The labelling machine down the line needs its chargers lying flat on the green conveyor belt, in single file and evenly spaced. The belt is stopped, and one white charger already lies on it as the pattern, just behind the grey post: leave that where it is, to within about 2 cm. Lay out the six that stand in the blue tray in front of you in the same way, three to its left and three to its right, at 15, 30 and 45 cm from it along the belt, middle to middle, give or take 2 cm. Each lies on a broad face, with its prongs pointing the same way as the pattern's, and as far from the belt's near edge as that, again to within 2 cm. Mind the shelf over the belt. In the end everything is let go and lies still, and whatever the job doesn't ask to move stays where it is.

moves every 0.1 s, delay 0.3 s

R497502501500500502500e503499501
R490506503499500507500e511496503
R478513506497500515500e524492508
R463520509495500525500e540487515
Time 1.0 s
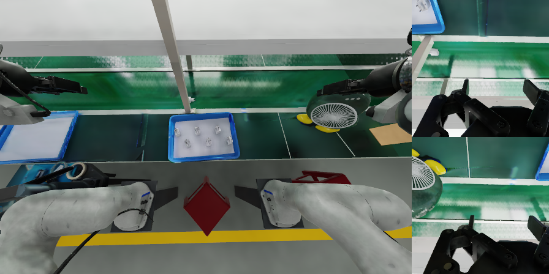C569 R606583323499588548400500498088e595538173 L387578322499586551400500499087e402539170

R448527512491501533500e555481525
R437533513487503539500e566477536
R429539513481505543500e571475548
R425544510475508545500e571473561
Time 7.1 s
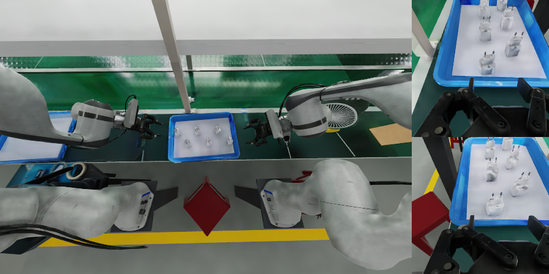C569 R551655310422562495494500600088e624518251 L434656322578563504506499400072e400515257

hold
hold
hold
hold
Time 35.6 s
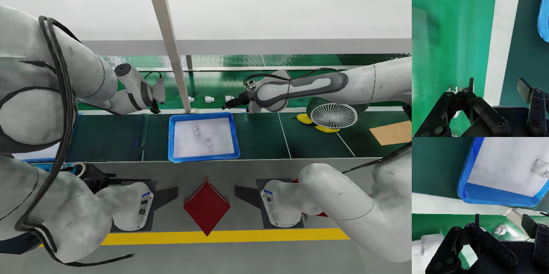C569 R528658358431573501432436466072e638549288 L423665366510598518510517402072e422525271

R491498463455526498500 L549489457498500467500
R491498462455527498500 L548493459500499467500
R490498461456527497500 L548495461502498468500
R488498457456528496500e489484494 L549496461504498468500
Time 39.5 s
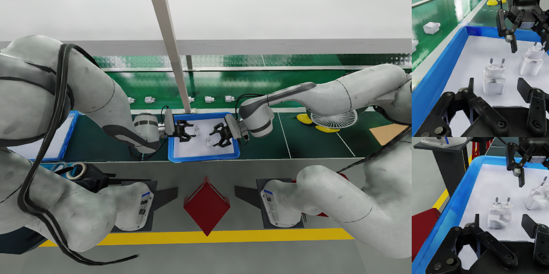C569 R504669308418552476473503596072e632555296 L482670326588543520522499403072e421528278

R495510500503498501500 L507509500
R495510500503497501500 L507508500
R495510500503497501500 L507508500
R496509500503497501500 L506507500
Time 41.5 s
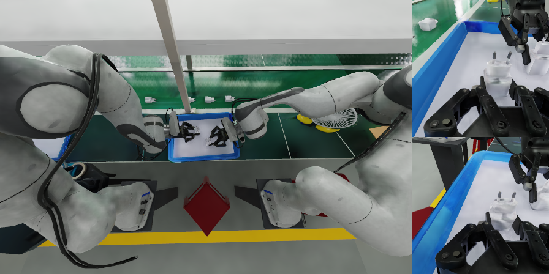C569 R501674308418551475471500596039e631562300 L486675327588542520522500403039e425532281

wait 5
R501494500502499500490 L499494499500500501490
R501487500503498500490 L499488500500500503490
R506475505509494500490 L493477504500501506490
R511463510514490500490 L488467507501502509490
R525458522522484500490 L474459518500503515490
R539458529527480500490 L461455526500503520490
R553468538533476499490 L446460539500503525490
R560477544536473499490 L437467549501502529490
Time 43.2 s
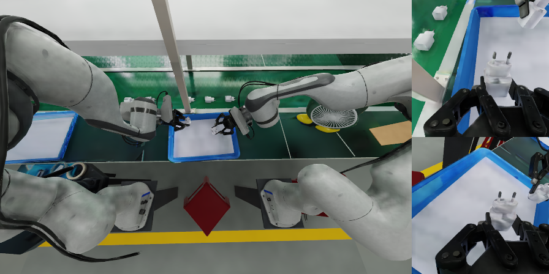C569 R514659325423559477445455571039e634547288 L465663342570570516513510401039e418522269

R547498543539471500490 L438510562508497537490
R545498542540471500490 L442516562510496536490
R542497540540471499490 L449523561512496533490
R539497539540471499490 L455527560512495531490
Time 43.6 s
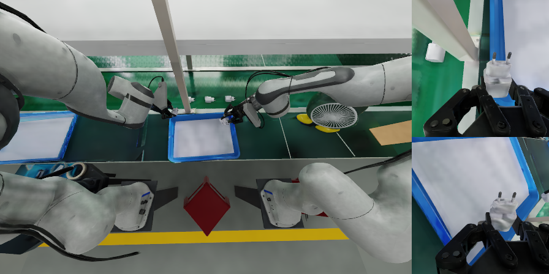C569 R528659341428567484431433529039e637544284 L443663358540590519506518402039e418522269

R537498539539471498490 L461527559510494529490
R535499539539472497490 L465525560508494527490
R535502540539471495490 L471520560504494526490
R535504541539471494490 L474515560501494525490
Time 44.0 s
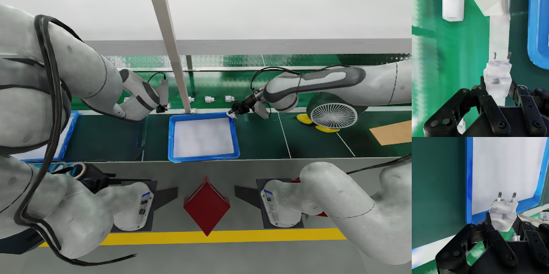C569 R540659353433574493429433479039e641545281 L427669372509595529500529404039e427529275

R537510543538470493490 L478511556496494523490
R538514545538470492490 L480509553493495521490
R540518549537469491490 L485507549488495518490
R541520552537469490490 L488507545485495515490
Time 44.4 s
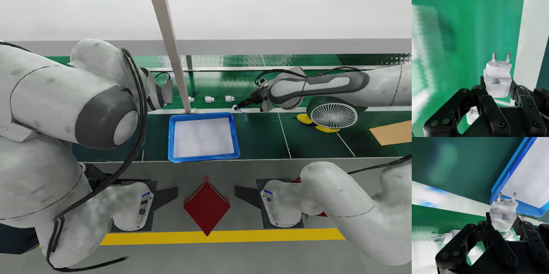C569 R550661364439579504438455435039e645549281 L419674385485595528496528404039e442542281

R543518556536468489490 L498504534483494508490
R543515559535468488490 L507502525482494502490
R541514558528469489490 L513501513484494496490
R539515556521471490490 L516499504487495492490
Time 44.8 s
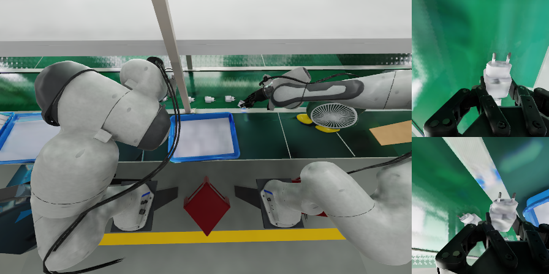C569 R563667377444581516461491408039e649555282 L416676395470595513495512401039e450555285

R530518545505476493490 L516500500491495490490
R522519535492481495490 L516500499494496490490
R512514525486488497490 L515500500496497491490
R503506519484493499490 L515499501498497491490
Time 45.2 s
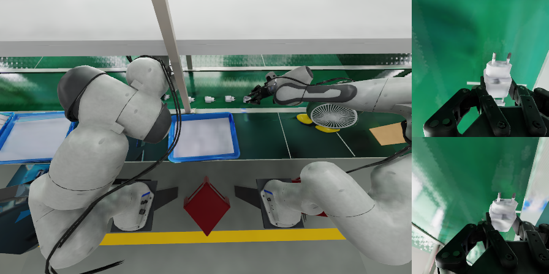C569 R575672390447583519490516402039e651565285 L420676396474596498498498400039e448560291

R499498515489497501490 L513497501499497492490
R500494511494498501490 L511496501499497493490
R503492508497499501490 L509495501499498494490
R505491505 L508495501499498494490
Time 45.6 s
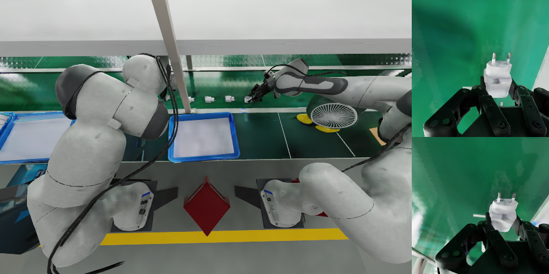C569 R577678394449586502500502400039e649573291 L422677396477597496499495400039e447560292

R505491504 L508495501499498494490
R504490504 L507495501499498495490
R503491504 L506495501499498495490
R501492503 L504496501500498497490
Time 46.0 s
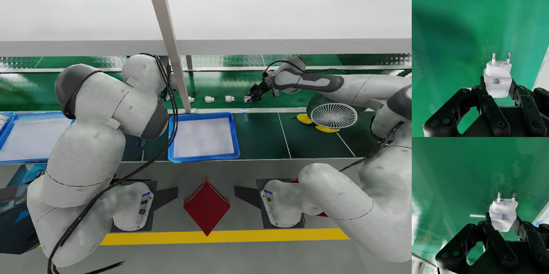C569 R577679395449586500501500400039e647574293 L423677396478598495499495400039e446560293

R500494501 L502498500
R500496500
R500498499 L501502499
R501499498 L500503498
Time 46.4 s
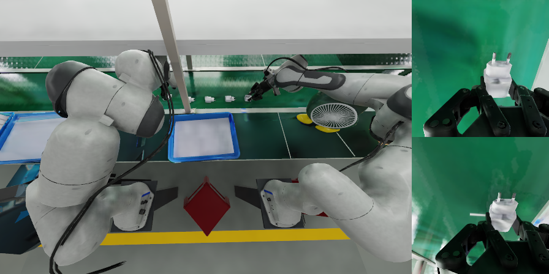C569 R578677397448585499501500400039e647574293 L424676397483598495501495400039e444558293

R502499498 L499503499
R502500498 L498502499
R502500498 L497502500
R501501498 L497502500
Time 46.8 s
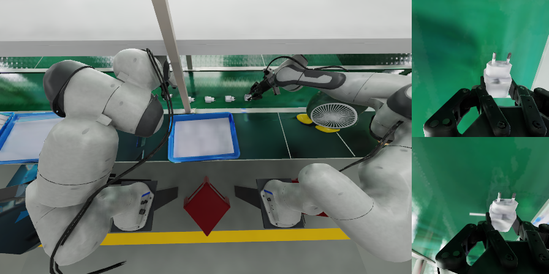C569 R577676397448585499501500400039e647574294 L425676396483598494500494400039e443558293

R501501498 L497502500
R500501498 L498502500
R500501498 L498501500
R500501498
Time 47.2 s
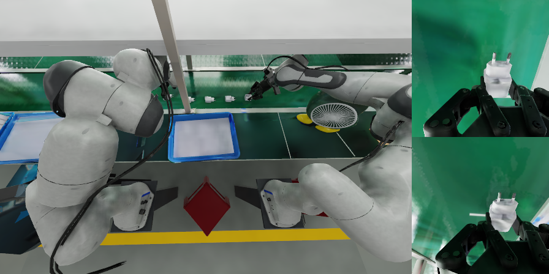C569 R578676397448586499501500400039e647574294 L425676396483598494501494400039e443558293

R500501498
hold
hold
hold
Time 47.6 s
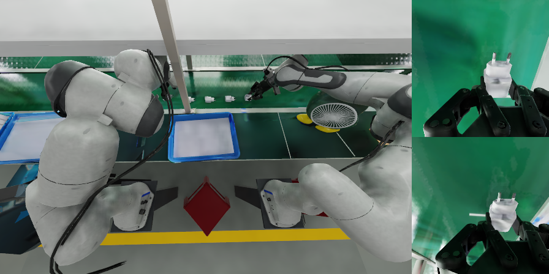C569 R578676396448586499501499400039e647574294 L424676396483598494501494400039e444558293

hold
hold
hold
hold
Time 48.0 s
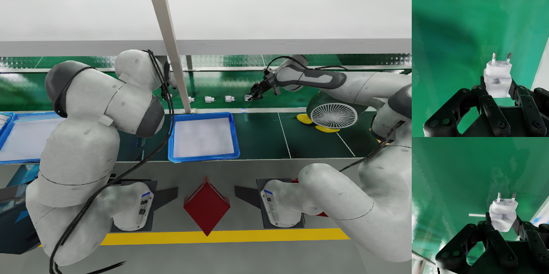C569 R578676396449586499502499400039e647573294 L424676396482598494501495400039e444559293

R500504501 L500502501
R500507501 L500504501
R500509501 L500506501
R499509502 L500507501
R498507503501501501533 L501506501500501500533
R496506504501500501533 L502504501500500499533
R496503504503500501533 L498501501501500501533
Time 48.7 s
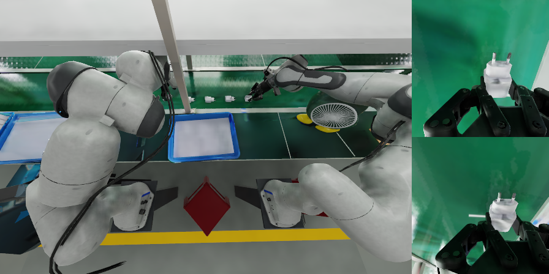C569 R579678395449586498501499400039e647573293 L424677396482598494501495400039e444559293

R495501504505500501526 L494499501501500502526
R496498503510500501517 L484501499502500507517
R498494500514499501508 L474504497503501511508
R501488493518499500500 L467505496506501515500
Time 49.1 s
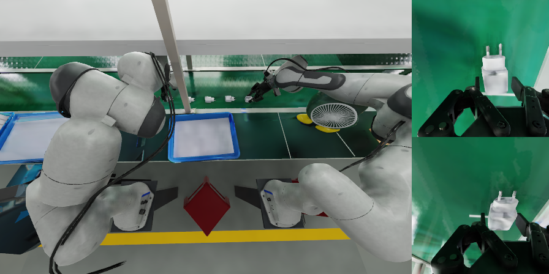C569 R578678396449586500500500400064e648573293 L423678396481598495501495400064e445560293

R502481485520498499500 L464506495509501518500
R501476476519498499500 L466500491515502515500
R499472470517498499500 L469494487521503512500
R498472461511498499500 L473488475523504503500
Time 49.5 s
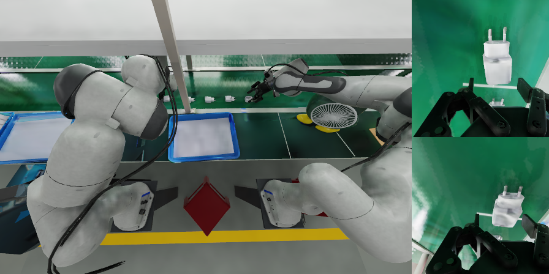C569 R578676397448584513498514401072e650571289 L415678396470595500501501400072e448560291

R498473455505498499500 L477484463522504494500
R497474450498498499500 L481480450515504483500
R497475449494499499500 L483475441508506475500
R497476448490499499500 L486468436498507467500
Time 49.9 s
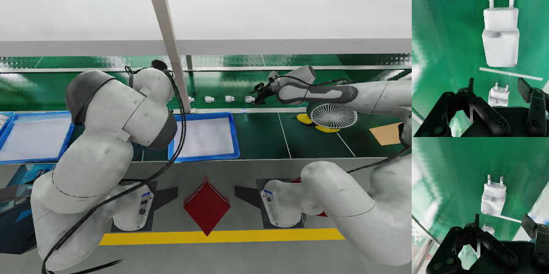C569 R578671387448582522499526403072e655564281 L405677395460588524497525403072e451556286

R497477446486499499500 L488456437491509462500
R497477448485500499500 L488443439485509459500
R498477450486500499500 L488436438482510457500
R498479457488500499500 L489441435481510459500
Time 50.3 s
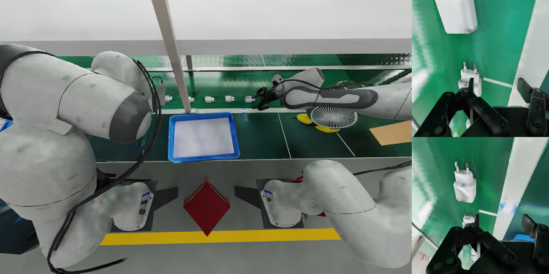C569 R578666372448584515501517402072e657556272 L397677378480595526501527404072e434540282

R498480462490500499500 L491451434481509462500
R498483473493500499500 L496465445486508470500
R498485481496500500500 L499476458490506477500
R498487491 L503485476495505486500
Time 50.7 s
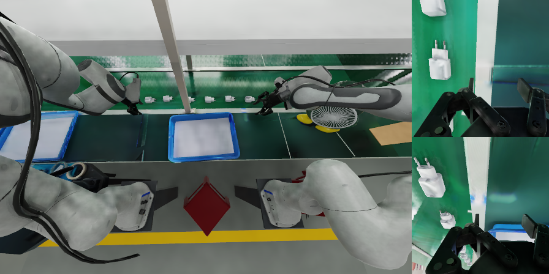C569 R577662357448585502501503400072e658551264 L389663359520598505503504400072e408523274

R498489497 L507490490498504491500
R498489502 L509492498500504494500
R498489504 L508492501501504495500
R498489505 L507492503502503496500
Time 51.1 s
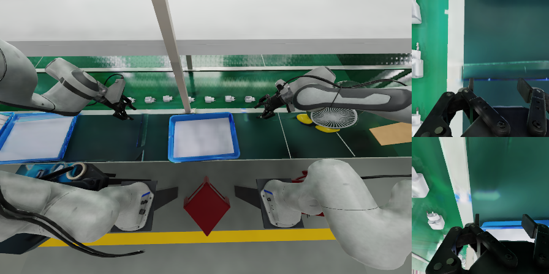C569 R577660352449586499501499400072e657548261 L386659348535593495501494400072e401520269

R498489505 L506492504502503496500
R499491505 L505492504502502497500
R500494504 L503493504502502498500
R500497504 L501495502
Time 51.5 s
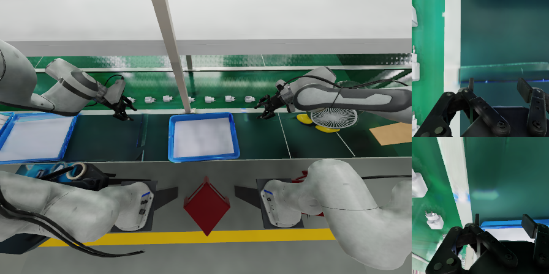C569 R577659351449586499501499400072e658548260 L387658347537593494499494400072e401520269

R500499503 L500498501
R500500503
R499500503
R499500502
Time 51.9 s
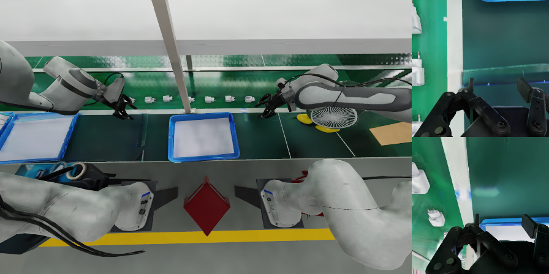C569 R577658352449586499501500400072e658547259 L388656348538592495497496400072e400520268

R498500502
R498501501
R498501501
hold
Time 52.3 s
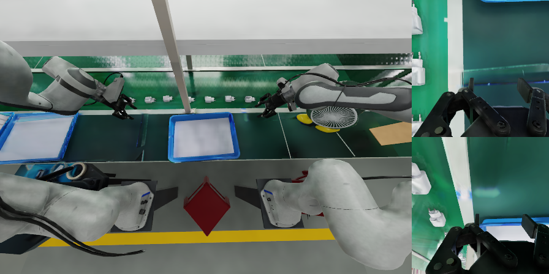C569 R577658352448586499501500400072e658548259 L388656348539592495497496400072e400520268

hold
hold
hold
hold
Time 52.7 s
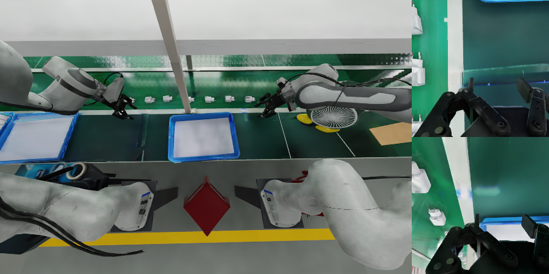C569 R577657352447585499501500400072e658548259 L388656348539592495497496400072e400520268

hold
hold
hold
hold
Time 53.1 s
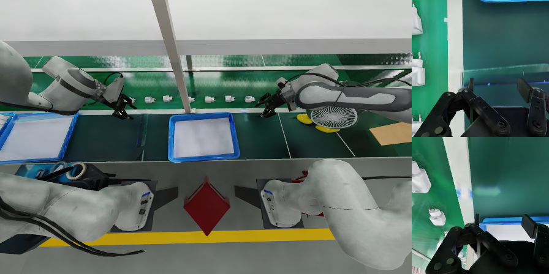C569 R577657352448585499501500400072e658548259 L388656348539592495497496400072e400520268

hold
hold
hold
hold
